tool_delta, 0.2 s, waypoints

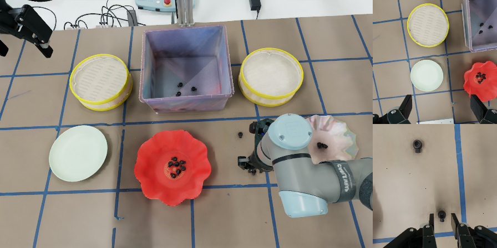R 182 757 179, 0 100 0, 100 0 -6, 31. L -332 363 321, 0 100 0, 100 0 -9, 89. Camera 791, -4 91 41, 100 5 0

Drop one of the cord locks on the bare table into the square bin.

R500500506500500500499 L500500500500500500500
